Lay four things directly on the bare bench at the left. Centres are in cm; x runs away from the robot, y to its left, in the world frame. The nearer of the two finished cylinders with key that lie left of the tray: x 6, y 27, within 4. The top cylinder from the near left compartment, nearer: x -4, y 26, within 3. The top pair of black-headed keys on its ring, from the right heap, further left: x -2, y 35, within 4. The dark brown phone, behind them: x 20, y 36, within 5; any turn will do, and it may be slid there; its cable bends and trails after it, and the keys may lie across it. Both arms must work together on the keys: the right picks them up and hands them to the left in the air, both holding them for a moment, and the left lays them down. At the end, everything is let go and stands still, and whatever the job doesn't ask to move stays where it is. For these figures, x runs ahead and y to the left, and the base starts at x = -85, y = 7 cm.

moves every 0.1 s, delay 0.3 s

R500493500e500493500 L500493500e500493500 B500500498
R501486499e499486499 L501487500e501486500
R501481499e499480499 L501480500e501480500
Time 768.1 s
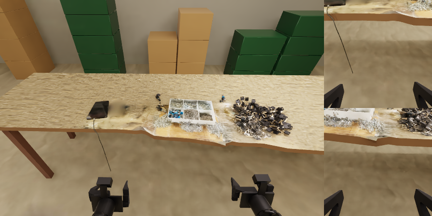C540 R579653327503535594600497498089e571644168 L454655325501537593600501498089e458643166 E500540

R501478499e500478499 L501478500e500478500
R502478499e500477499 L501478500e500477500
R501478499e499477499 L501478500e500477500
R501478499e499477499 L501478500e501477500
R501478499e500477500 L501478500e500478500
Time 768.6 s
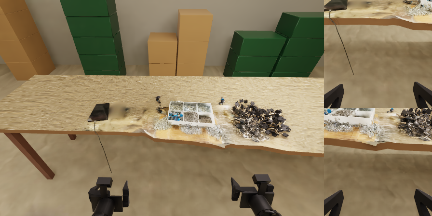C539 R576651325503535594600497498089e568643166 L450652323501537593600501498089e454642164 E500540

R501478500e500477500 L501478500e500478500
R501477500e499478500 L500478500e500478500
R501477499e499477499 L501478500e501478500
R501478499e499477499 L501478500e501478500
R501478499e500477499 L501478500e500477500
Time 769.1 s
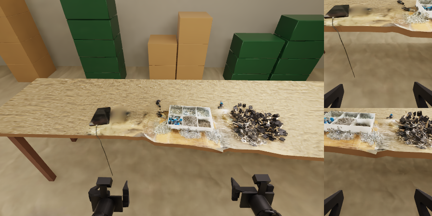C539 R582652326501535594600497499089e576644167 L456654323500537593600501500089e463643164 E500540

R501478499e500477499 L501477500e500477500
R501478499e500477499 L500478500e500477500
R500478500e499477500 L500478500e500478500
R500477500e499477500 L501478500e500478500
R501478499e499477499 L501478500e500478500
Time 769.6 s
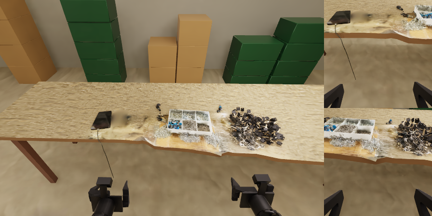C540 R580653326503535594600497498089e571645167 L454654324501537593600501498089e458644165 E500540

R501478499e499477499 L501478500e500478500
R501478499e500477499 L501478500e500478500
R501477499e500477499 L501478500e501477500
R501477499e500477499 L500478500e501477500
R501478499e499477500 L500477500e500477500
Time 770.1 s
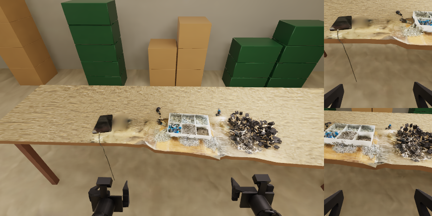C539 R579652330502535594600497499089e572644171 L454654327501537593600501499089e459643168 E500540

R501478500e499477500 L500477500e500478500
R501478500e499478500 L500477500e500478500
R501477500e500477500 L500478500e500478500
R501478499e500477499 L500478500e500478500
R501478499e500477499 L500478500e500477500
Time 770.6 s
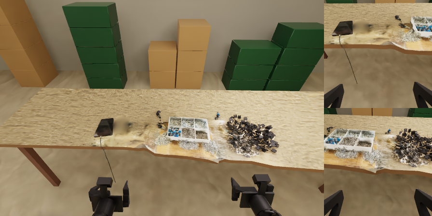C539 R583652329502535594600497499089e576644170 L457653326500537593600501499089e463643167 E500540

R500478499e499477500 L500478500e500478500
R500477500e499477500 L500477500e500477500
R501477500e500477500 L500477500e500478500
R501478500e500477500 L500477500e500478500
R501478499e500477499 L500478500e500478500
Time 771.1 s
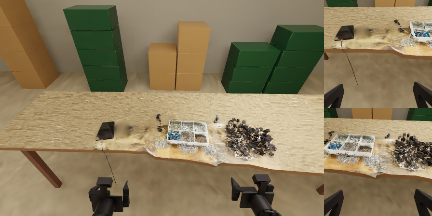C540 R579655324503535594600497498089e570647165 L453656323502537593600501498089e457646164 E500540

R501477499e499477499 L500478500e500478500
R500478499e500477500 L500478500e500478500
R500480500e500479500 L500479500e500479500
R501487500e500486500 L500486500e500486500
R501492500e499493500 L500493500e500493500
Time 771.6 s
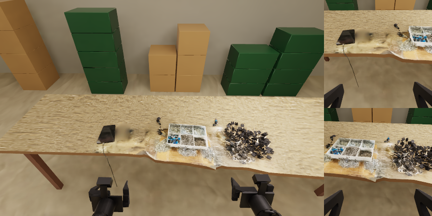C540 R579652333502535594600497499089e573644174 L454653330500537593600501499089e459643171 E500540

R501498499e499497500 L500498500e500498500
Re500499500 Le500499500
Re500499500 Le500499500
hold
hold
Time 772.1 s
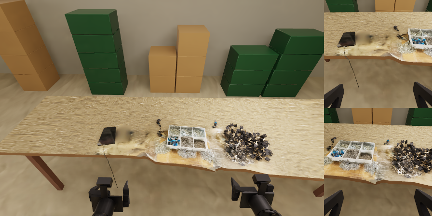C539 R582650330501535594600497500089e576642171 L456652326500537593600501500089e463641167 E500545

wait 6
E501615
E500615
E500572
E500515
hold
hold
B505498500
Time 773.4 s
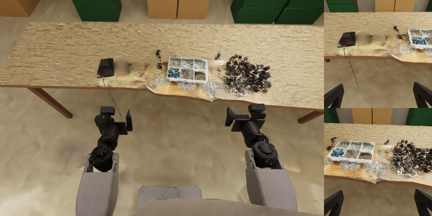C563 R579648323502535594600497499089e572640165 L454650321501537593600501499089e459639162 E500563

B510497500
B514496500
R500498501 B518495500
R500498501 B519494500
B519494499
B519494499
B518494500
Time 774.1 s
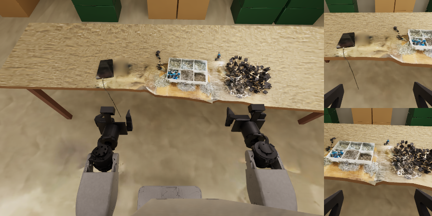C563 R580648326503535594600497498089e571640167 L454650325501537593600501498089e458639165 E500563

B518494500
B518494499
B518494499
B519494500
B519494500
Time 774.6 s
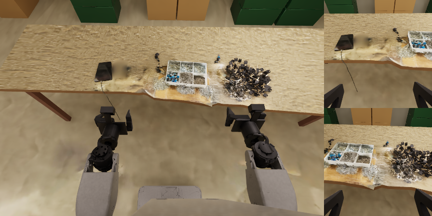C562 R581647329502535594600497498089e573638170 L455648327501537593600501498089e460637168 E500563

B519494499
B519494499
B519494500
B519494500
B518494499
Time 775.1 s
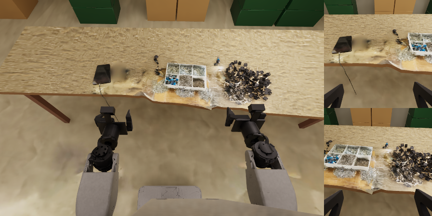C563 R579649328502535594600497499089e572641169 L454650326501537593600501499089e459640166 E500563

B518494499
B518494499
B518494499
B519494499
B519494500
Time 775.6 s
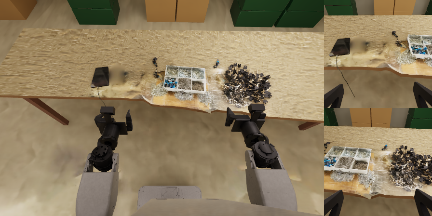C563 R580648330502535594600497499089e573640171 L455650327501537593600501499089e460639168 E500563

B519494499
B519494499
B519494499
B519494499
B518494500
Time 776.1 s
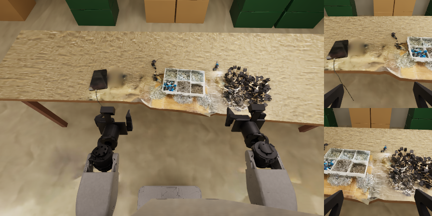C563 R574650328501535594600497500089e568642169 L448652325500537593600501500089e455641166 E500563

B518494499
B518494499
B519494500
B519494499
B519494499
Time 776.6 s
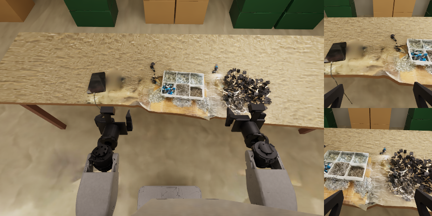C563 R578645325502535594600497499089e571637166 L453647323501537593600501499089e458636164 E500563

B519494499
B518494499
B518494499
B518494500
B519494500
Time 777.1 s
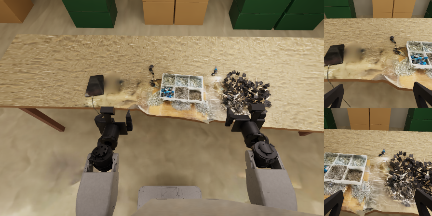C563 R582649327502535594600497498089e574641168 L456650325501537593600501498089e460640166 E500563

B519494499
B519494499
B519494499
B519494499
B519494499
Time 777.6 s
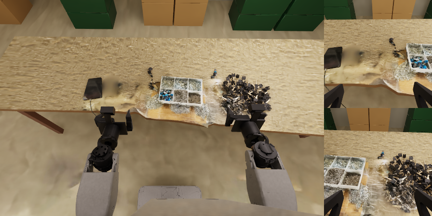C563 R580650331503535594600497498089e571642172 L455651330502537593600501498089e458641171 E500563

B518494499
B518494500
B518494499
B518494499
B519494499
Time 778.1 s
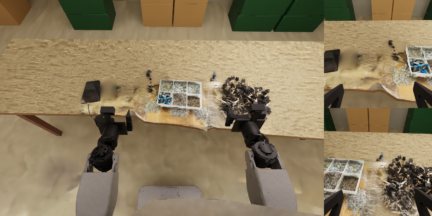C563 R579645328502535594600497499089e572636169 L454646326501537593600501499089e458636167 E500563

B519494499
B519494500
B519494499
B519494499
B519494499
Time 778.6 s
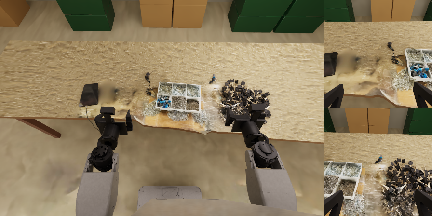C564 R582652328502535594600497499089e575644169 L456653325501537593600501499089e461643166 E500563

B519494499
B518494499
B518494500
B518494500
B518494499
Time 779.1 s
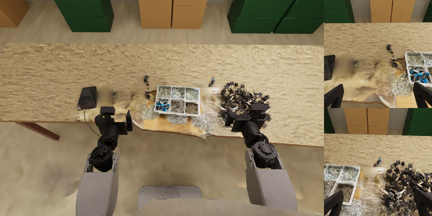C564 R576653324502535594600497498089e568645165 L450654322501537593600501498089e455644163 E500563

B519494499
B519494499
B519494499
B519494499
B519494500
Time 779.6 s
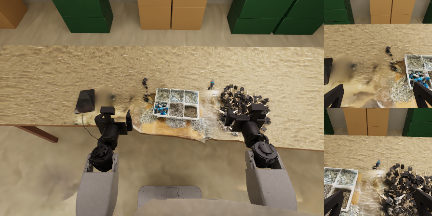C563 R582649328503535594600497498089e574640169 L456650326501537593600501498089e461639167 E500563

B519494500
B518494499
B518494499
B518494499
B519494499
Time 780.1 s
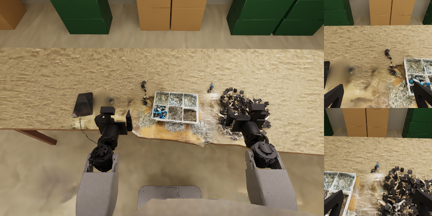C563 R578645323503535594600497498089e569637164 L453647322502537593600501498089e456636163 E500563

B519494499
B519494499
B519494499
B518494500
B518494500
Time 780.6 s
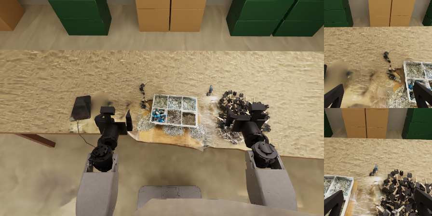C563 R579646324503535594600497498089e571638165 L453647323501537593600501498089e457637163 E500563

B518494499
B519494499
B519494499
B519494499
B519494499
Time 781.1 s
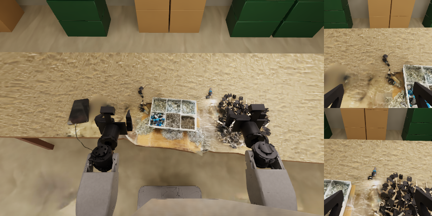C563 R576649324503535594600497498089e568641164 L450651322501537593600501498089e454640163 E500563

B519494499
B519494499
B514495499
B509496500
hold
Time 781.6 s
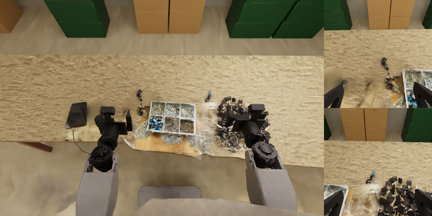C563 R580649326502535594600497499089e573641167 L454650323500537593600501499089e460640163 E500563

hold
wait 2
L490505501497502501500
L480511501494503502500
L469516502491504503500
L466517503490505504500
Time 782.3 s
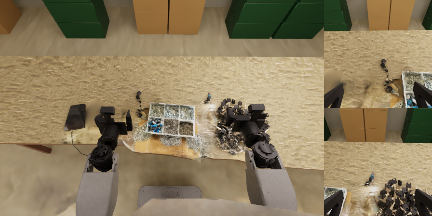C563 R581649329501535594600497500089e575641169 L456651325501538593600500499089e459640167 E500563

L468518504490505504500
L468517504491505504500
L468518504490505503500
L466518503490505503500
L478510503494503503500
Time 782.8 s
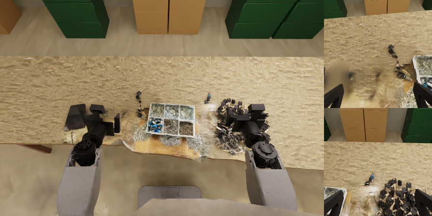C563 R581649329501535594600497500089e575641169 L441660326506553585599505490089e446641171 E500563

L478510503494503503500
L475515502492505502500
L467519503490505503500
L471510503494502504500
L477508503494503503500e468489511
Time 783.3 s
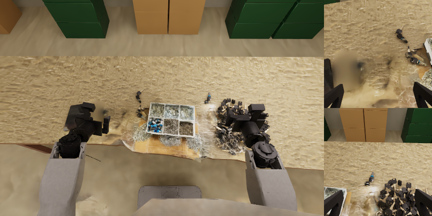C563 R581649329501535594600497500089e575641169 L430669327511564576598505481089e431639176 E500563

L477514502492505502500e463486514
L468521502489506503500
L468509504493502505500
L474506504494502503500
L476512503492504502500
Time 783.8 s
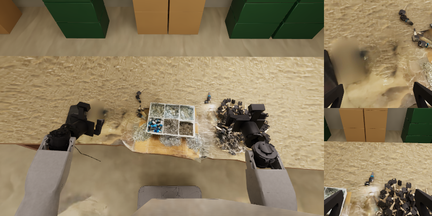C563 R581649329501535594600497500089e575641169 L417678327513575565596506473089e416634182 E500563

L468521501489505503500e462479521
L472509503494503503500e470482514
L472504505495503503500
L472511504492504503500
L469519502490505503500
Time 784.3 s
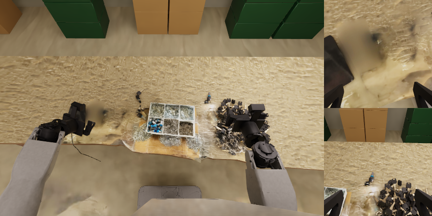C563 R581649329501535594600497500089e575641169 L403685327512584554594507467089e402628190 E500563

L473508503494503503500
L471504507495503504500e478482519
L472511505493504503500
L466517504491505503500
L470505506495502503500
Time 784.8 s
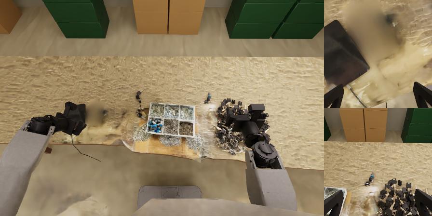C563 R581649329501535594600497500089e575641169 L393691328513589543592506460089e391621199 E500563

L473504508496502503500
L475511506494504502500
L468519503492504503500
L474508505495501503500
L477502508497501503500
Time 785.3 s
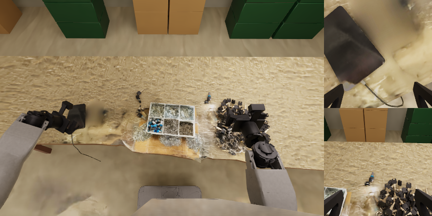C563 R581649329501535594600497500089e575641169 L382700328514595529588502453089e384615209 E500563

L482506507497502502500
L483510504496502501500
L484508503497501501500
L489505503
L493502504499500501500
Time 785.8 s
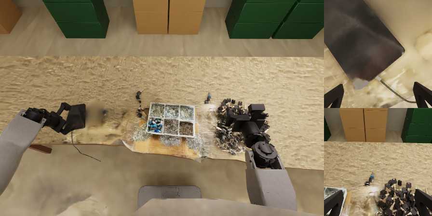C563 R581649329501535594600497500089e575641169 L372707329511597520586501449089e383614218 E500563

L495502502e498496508
L495503501498501500500e498496508
L494503501
L488501502
L492501504499500501500
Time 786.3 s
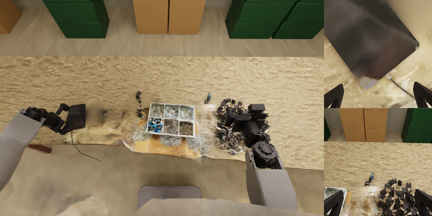C563 R581649329501535594600497500089e575641169 L370711329511598517585499448089e383614223 E500563

L496501502
L498499502
hold
hold
hold
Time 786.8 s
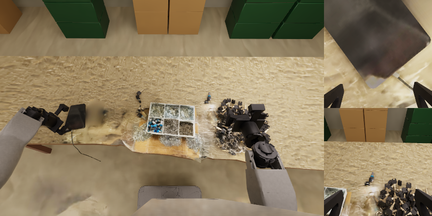C563 R581649329501535594600497500089e575641169 L365712330509598515585500448089e384613226 E500563

hold
L500501501500501500500
L501504502
L501504502500501500500
L504506502
L504507502500502500500
L502505502
L502505502
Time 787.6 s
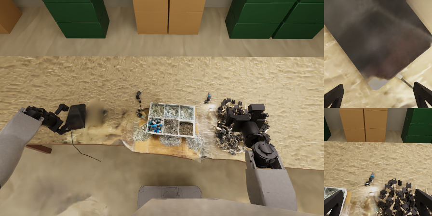C563 R581649329501535594600497500089e575641169 L365713331509598515585500447089e384614227 E500563

L501506501
L502505500
L503506500
L502507500
L501505500
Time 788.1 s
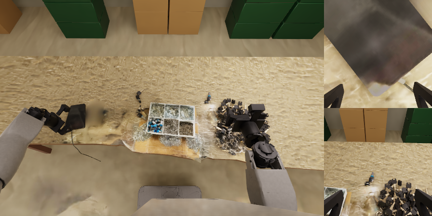C563 R581649329501535594600497500089e575641169 L365716331509598515584500446089e386615229 E500563

L502505500
L502506501
L501507501
L502508501
L502505501
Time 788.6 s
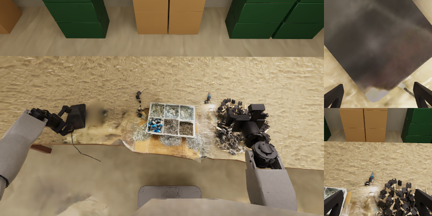C563 R581649329501535594600497500089e575641169 L365719331510598515584500446089e387616230 E500563

L501504501
L500500500
hold
hold
hold
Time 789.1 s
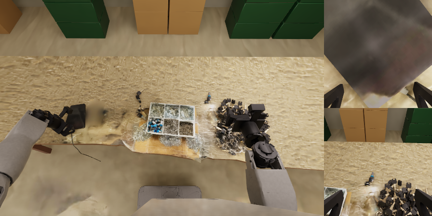C563 R581649329501535594600497500089e575641169 L365721331510598515584500446089e388617231 E500563

L500497501500501500500
L501494502500503500500
L501494503500504500500
L504497504500505499500
L503497506500505499500
L501496507500505500500
L500497506500504500500
L501497505500505500500
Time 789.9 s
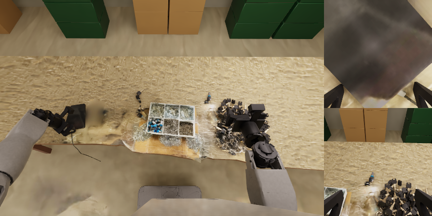C563 R581649329501535594600497500089e575641169 L367721332511598514580499440089e388617232 E500563

L501498504500505500500
L501498504500504500500
L502498505500504500500
L502498505500505500500
L504497507500505499500
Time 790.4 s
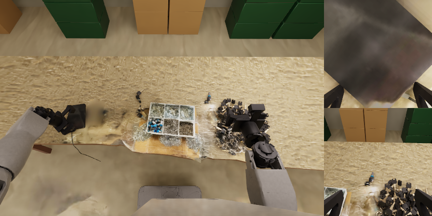C563 R581649329501535594600497500089e575641169 L367720334512598513575500434089e388616235 E500563

L507497509500504499500
L512496514500503500500
L519497518501503500500
L525498521501503499500
L528499523501503499500
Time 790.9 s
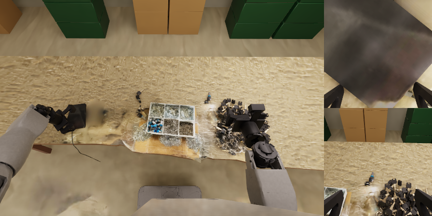C563 R581649329501535594600497500089e575641169 L367720336512599511570500429089e389616238 E500563

L530498525500503499500
L531498525500504499500
L533498525501504499500
L533498525501504498500
L532499523500503499500
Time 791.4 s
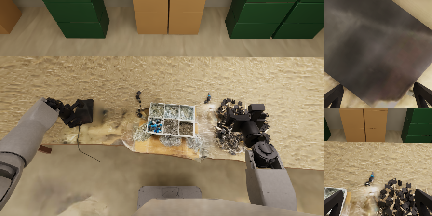C563 R581649329501535594600497500089e575641169 L378720346511599511566501425090e394618245 E500563

L533498524500503499500
L534499523500504499500
L535498524501504499500
L535498524501504499500
L533498521500503499500
